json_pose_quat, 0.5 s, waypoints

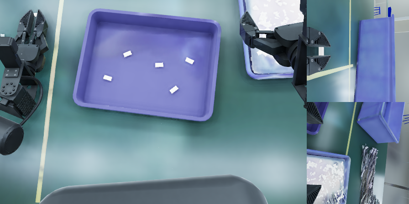R 480 -215 215, 81 14 -58, 17 -98 1, 108. L 562 343 29, 97 0 -23, 0 -100 -1, 19. Camera 138 -17 853, 23 6 -97, 2 -100 -5
{"right": {"position": [0.480, -0.215, 0.215], "rotation": [0.036, -0.884, -0.080, -0.459], "gripper": 0.108}, "left": {"position": [0.562, 0.343, 0.029], "rotation": [0.002, -0.785, 0.001, -0.620], "gripper": 0.019}}

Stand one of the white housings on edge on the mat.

{"left": {"position": [0.570, 0.343, 0.021], "rotation": [0.002, -0.785, 0.000, -0.620], "gripper": 0.000}}
